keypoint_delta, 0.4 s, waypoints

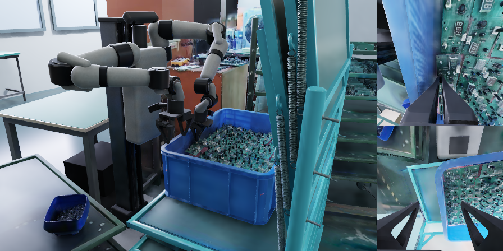R -45 403 991, -1 100 -1, 59 2 81, 89. L 36 505 1226, -11 98 14, 89 16 -43, 5. Camera 666, 0 34 94, 100 0 0

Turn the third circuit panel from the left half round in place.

L501498499497500502507502497
